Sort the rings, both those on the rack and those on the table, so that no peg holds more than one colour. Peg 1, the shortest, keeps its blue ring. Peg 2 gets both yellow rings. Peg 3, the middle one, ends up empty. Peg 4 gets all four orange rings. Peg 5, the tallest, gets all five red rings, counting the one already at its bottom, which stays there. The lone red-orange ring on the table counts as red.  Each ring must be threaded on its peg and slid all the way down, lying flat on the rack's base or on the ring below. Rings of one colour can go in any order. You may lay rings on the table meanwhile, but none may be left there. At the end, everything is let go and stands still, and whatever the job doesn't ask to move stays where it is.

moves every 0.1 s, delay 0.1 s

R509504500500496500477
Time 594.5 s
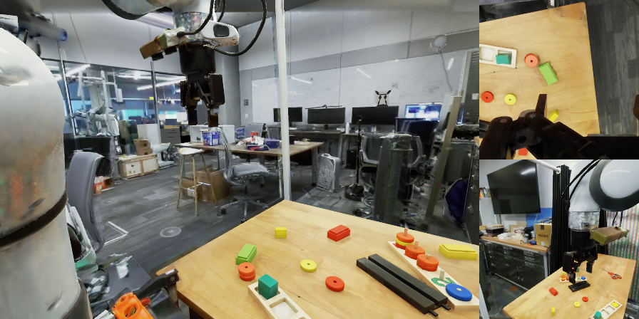C512 R479511390501600501436500577084e423421285

R519508499500493500477
R533513499500490500479
R544517498500490500489
R544517498500491500500
R547518498500491499500
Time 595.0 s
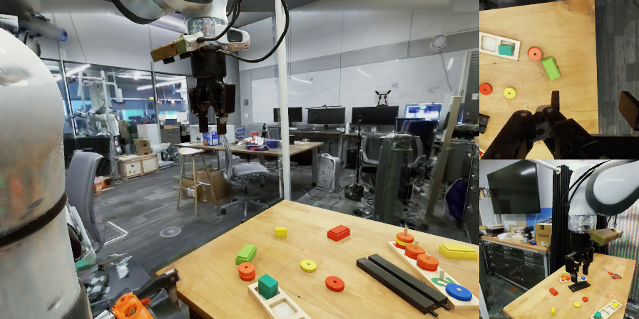C512 R487515389500600501430499571062e427420288

R548518499499491499500
R550517500499491499500
R552517500499491499500
R554517501500490499500
R554518500500490499500
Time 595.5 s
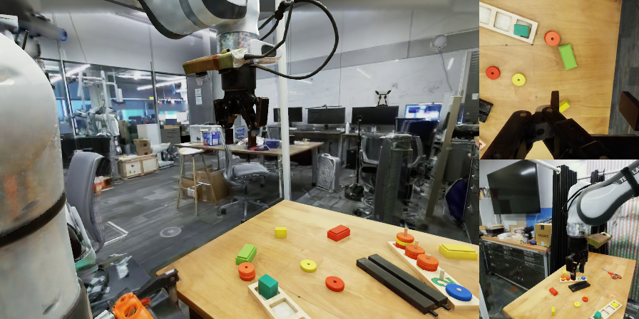C512 R503522389500600501423499564062e436417296

R554518500500490499500
R554518500499491499500
R553518500499491499500
R554518501499490499500
R554519501500490499500
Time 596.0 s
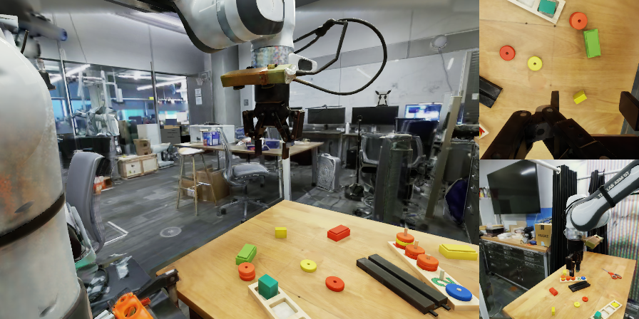C512 R520529388500600501417499555062e447416305

R554519500500490499500
R555519499500490499500
R555519499499490499500
R555519499499491499500
R555519500499491499500
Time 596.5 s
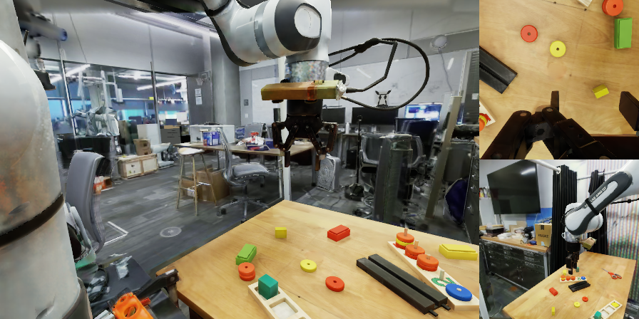C512 R537536388499600501411499546062e459418314

R555519500499490499500
R555519500500490498500
R555519500500490498500
R555519499500490499500
R554519499500490499500
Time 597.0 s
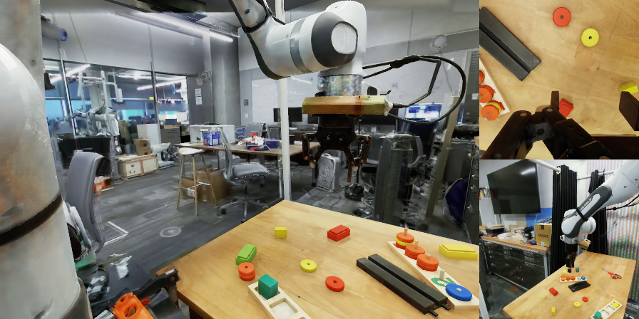C512 R555543388499600500407499537062e471423322

R555519500500490499500
R555520500500491499500
R554520501500491499500
R554520501500491499500
R554519500500490500500
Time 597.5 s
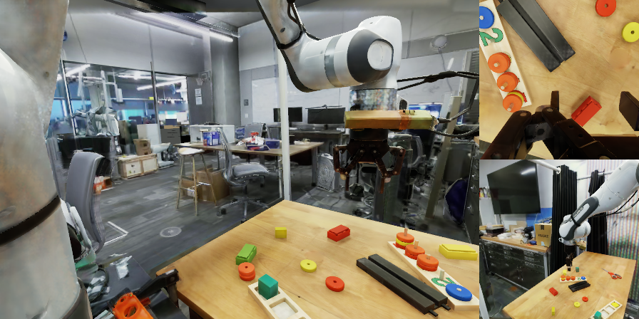C512 R572550388500600500404500527062e484430328

R553519500500490500500
R552518499500490501500
R547517500500491501500
R542515500500492501500
R532511501500493501500
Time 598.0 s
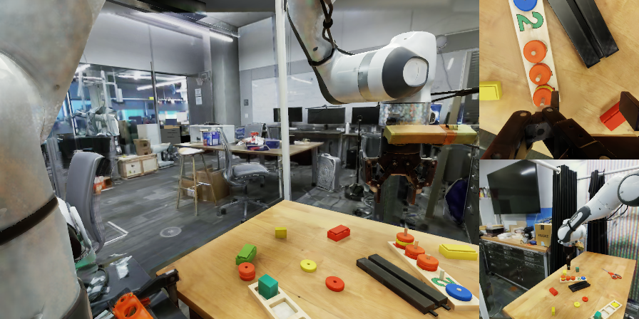C512 R589557387501600500401501517062e495439333

R526508502500493501500
R522505502500493501500
R519504502500493501500
R517503501500493501500
R515503500500494501500
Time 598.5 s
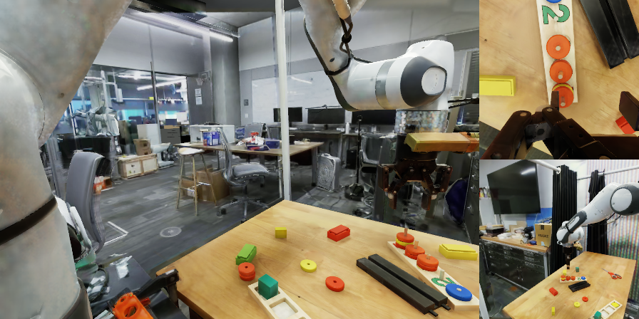C512 R596560388501600500400501510062e500446335

R513503499500494501500
R513503499500493501500
R512502499500492501500
R511502499500492500500
R509501499500494500500
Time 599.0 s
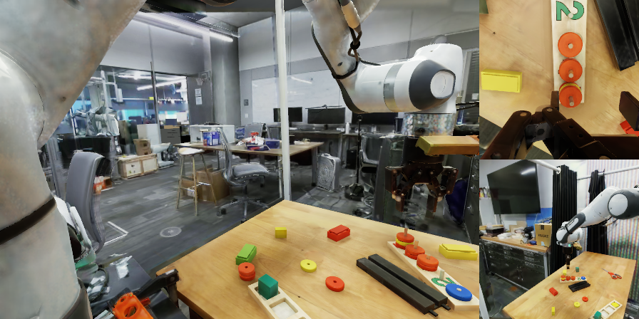C512 R600561388500600500400500503062e503449335

R506500499500496500500
R504499499
R503498498
R503498498
R502498498
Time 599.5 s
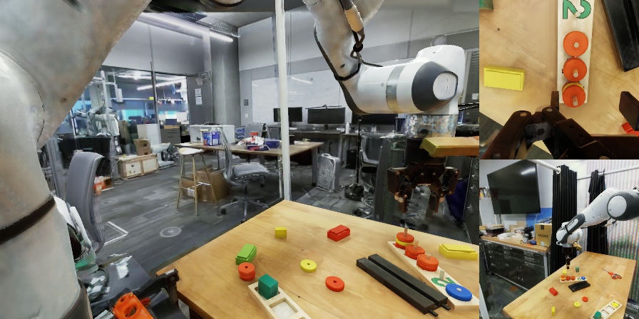C512 R601562388501600500400501501062e504450335

R502499498
hold
hold
hold
hold
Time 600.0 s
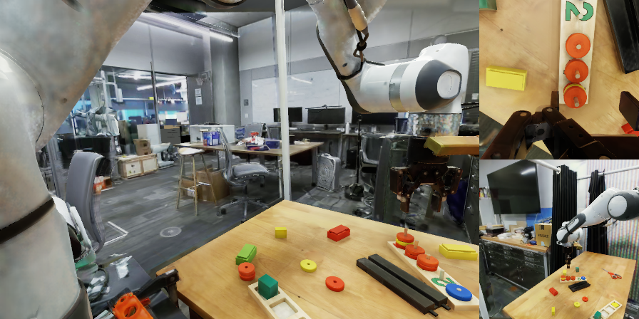C512 R602561387500600500400500500062e505451335

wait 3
R500506506
R501513512
R502525521
R504532526
R505530524499502500500
R507530520499503499500
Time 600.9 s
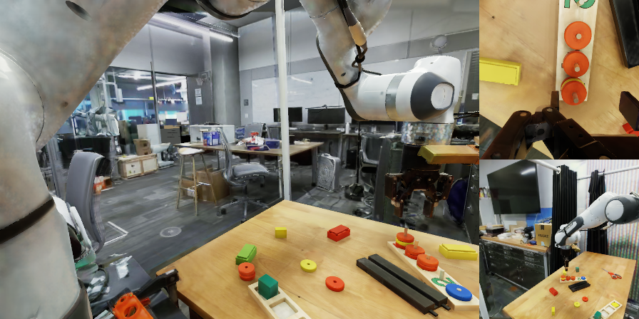C512 R601569393498600500400498498062e507455337

R507527515500503498500
R507524511500503498500
R506516508500503498500
R506513506500503497500
R505511505500503497500
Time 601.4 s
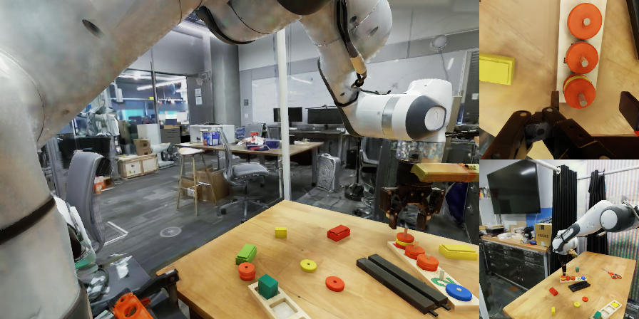C512 R601577396497600500400497498062e510462340

R504511505500503497500
R504510505500503497500
R504510505500502497500
R503510505500502497500
R503508504500502498500
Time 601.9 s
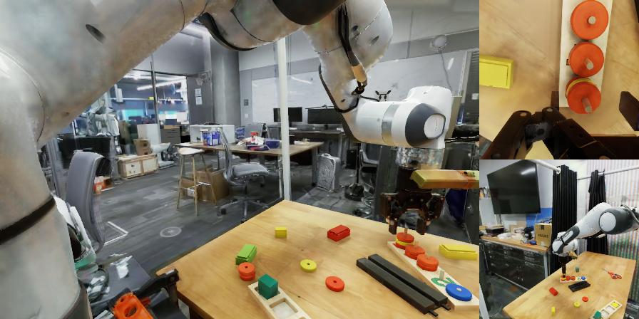C512 R602581396498600500400498499062e510464340

R503508504500502498500
R503507504500502497500
R503505504500502497500
R503504504500502497500
R503502504500502498500
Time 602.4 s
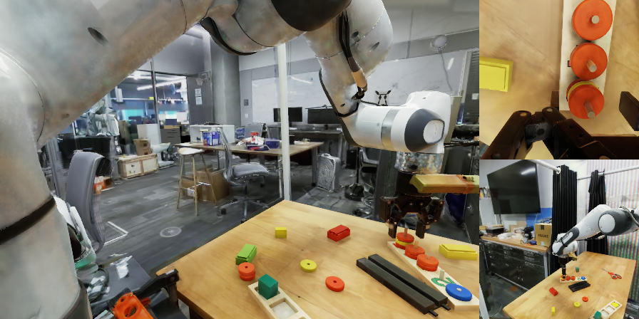C512 R602583396498600500400498498062e511466340

R503501504500503498500
R503501504500503498500
R502501504500502498500
R502501503
R501501502
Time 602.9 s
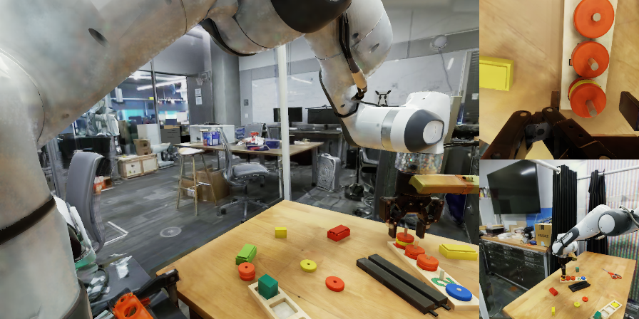C512 R602583397499600500400499500062e511466341

hold
hold
R501500498
R500500497
hold
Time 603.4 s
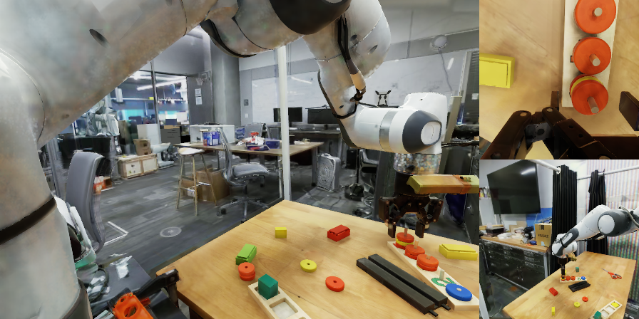C512 R602583397499600500400499500062e511466341

hold
hold
hold
R498500500500500500460
R498499499500500500460
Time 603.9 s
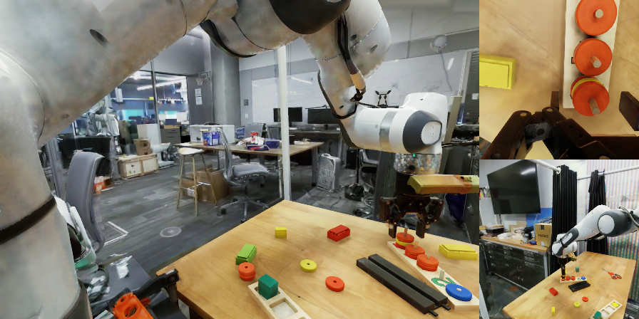C512 R603583397500600500400500500059e511466341

R498499499500500500460
R498499499500500500460
R498499499500500500460
R498499499500500500464
R498499499500500500464
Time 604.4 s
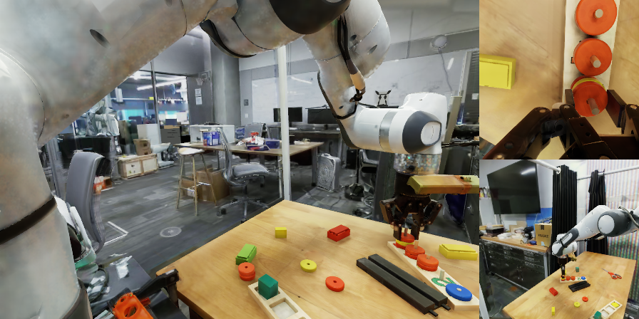C512 R603583397500600500400500500036e511466341

R498499499500500500464
R498499499
R498499499
R498499499
R499499499
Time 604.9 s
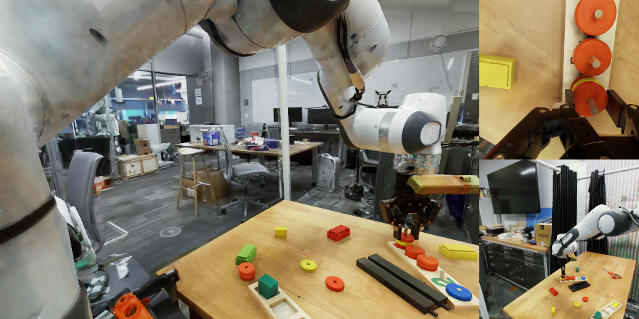C512 R602583397500600500400500500036e510465341

hold
R496487498499500501490
R493476496499500502490
R493467496
R494462496
R496468492
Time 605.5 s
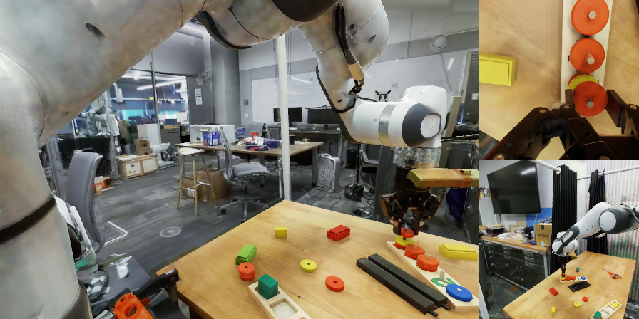C512 R602577397500600500400500500036e509462340

R497477488
R498488475500501501490
R499495465
R500500457
R501501458
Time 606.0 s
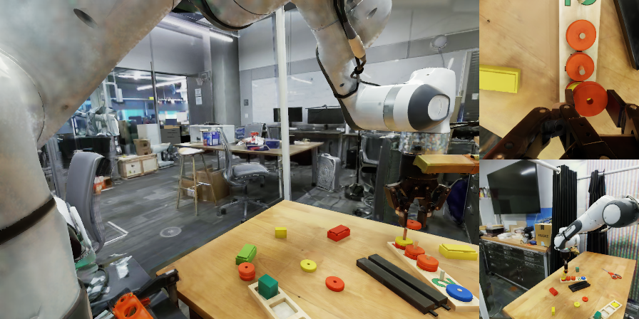C512 R601572388499600498400499503036e507456337

R500501467
R499503476502497499490
R498505484502497499490
R499504491502497499490
R500506496502497500490
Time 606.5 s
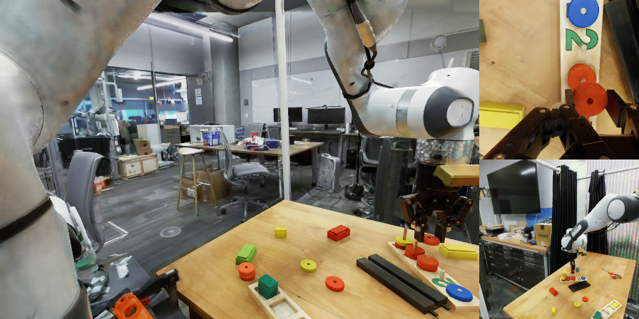C512 R601574377499600498400500503036e507453333

R502507499502497500490
R503507500502498500490
R505506501
R506507502
R507509502502498499490
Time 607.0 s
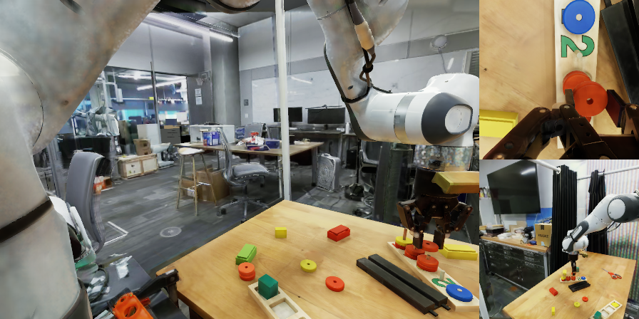C512 R600576376499600498400499503036e507452332

R508509503502498499490
R508509503
R508510503
R509508503
R509507503
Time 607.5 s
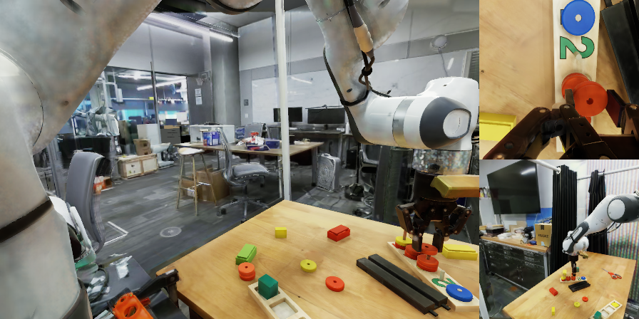C512 R599578376499600498400499503036e507453332

R509505503
R509504503
R509504503
R509504503
R509504503
R508503504
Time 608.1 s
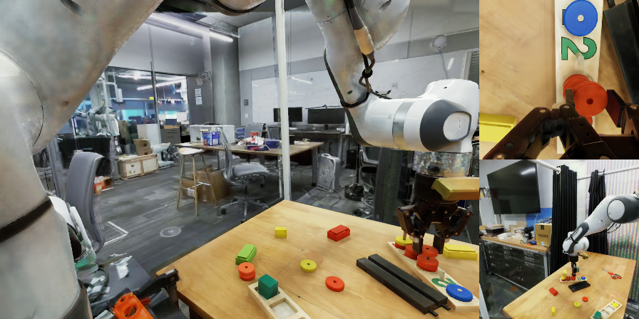C512 R600579376500600498400500502036e508454332

R506502505
R504500505
R502500504
R500499502
hold
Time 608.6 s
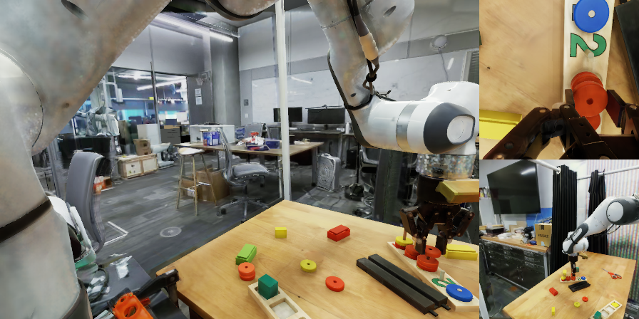C512 R602580377501600500400501501036e509455332

R498499499
R497499499
R497499499
R497499499
R497499500
R498499500
R498499500
hold
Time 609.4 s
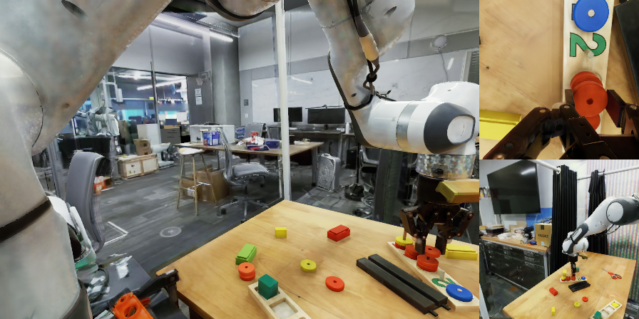C512 R602580377500600500400500501036e509455332

hold
hold
hold
hold
R499500500
R499502499
R499502499
R499502499
R499502499
R499502499
R499502499
R499502499
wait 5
R501502500
R501505500
R502504500
R502504501
R503503501
R503503501
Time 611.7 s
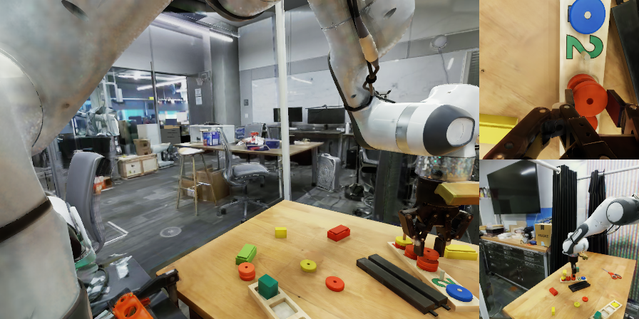C512 R601581377499600499400499501036e509455332

R503503501
R503503501
R503503501
R503503501
R502504501
R501504501
hold
R502498501
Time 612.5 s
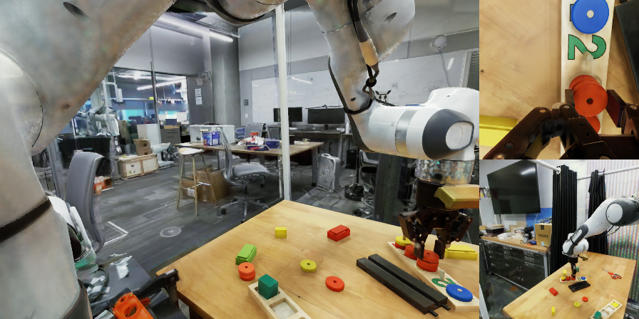C512 R601583377500600500400500501036e510456332

R502497501
R502496501
R502496501
R501497500
R500498500
hold
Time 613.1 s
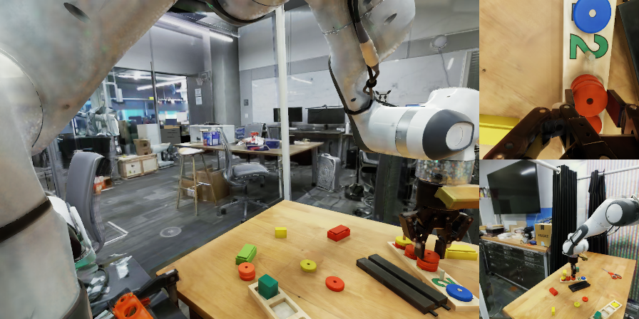C512 R602582377500600500400500501036e510456333

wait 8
R500502500
R502504501
R503506502
R502504501500500500526
R500503500500500500526
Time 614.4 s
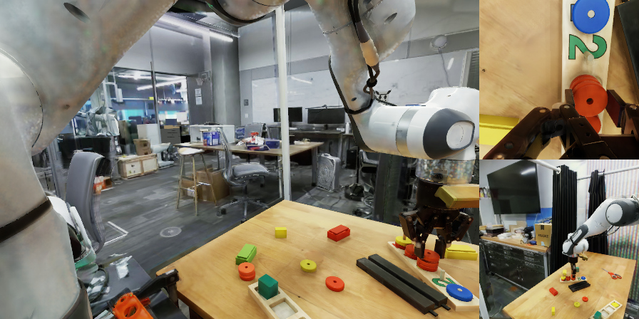C512 R602582377500600500400500501036e510456333

R500503500500500500526
R500503500500500500519
R500503500500500500511
R500503500
R500503500
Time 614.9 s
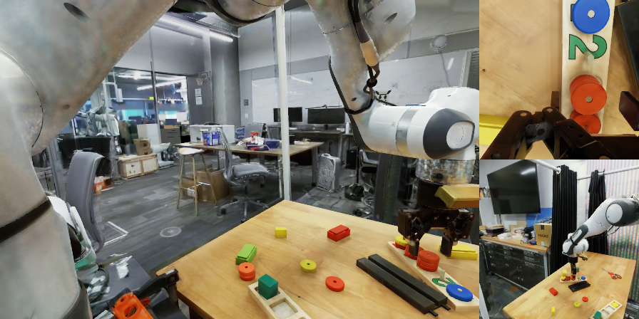C512 R602582377500600500400500501061e510456333

R500503500
R500502500
R501502500
hold
hold
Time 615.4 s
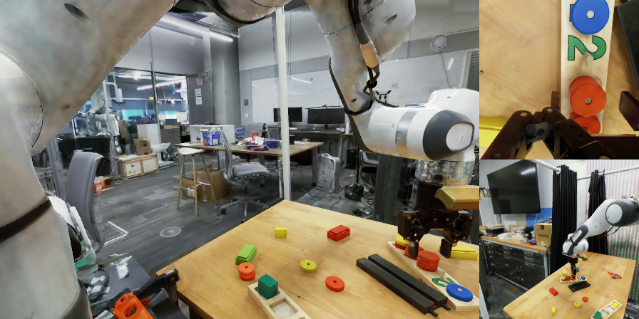C512 R601583377499600500400499501061e510457333

hold
R502500501
R502500501
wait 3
R499493502
R497485504500500501500
R498483517
R497483529
R497488539499500501500
R497494541
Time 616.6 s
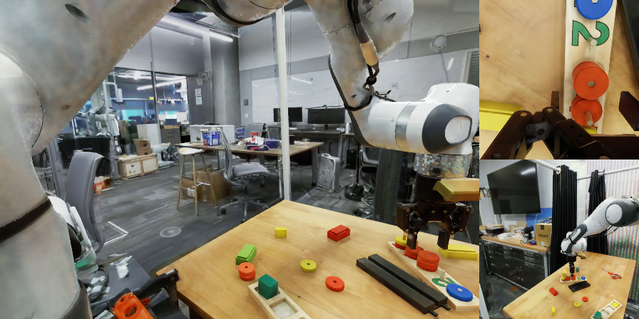C512 R602578383500600501400500499061e510458334

R498501539
R500504526
R502508519498502500500
R503509514
R502509512
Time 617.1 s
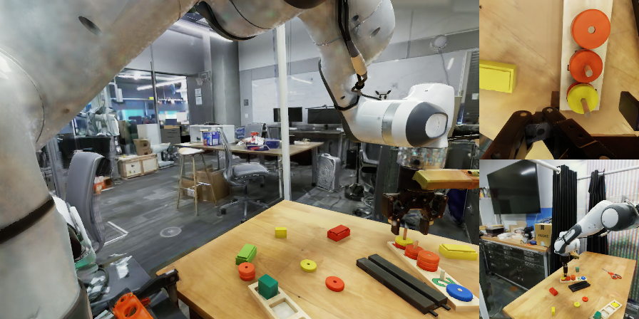C512 R602579395500600502400500498061e510461339

R500507510
R499507507
R499507504
R499508501
R498507500
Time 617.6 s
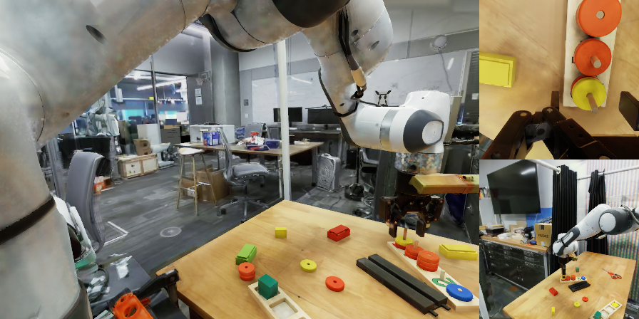C512 R602583397500600502400500498061e511465340

R498507500
R498507500
R499505501
R499503501
hold
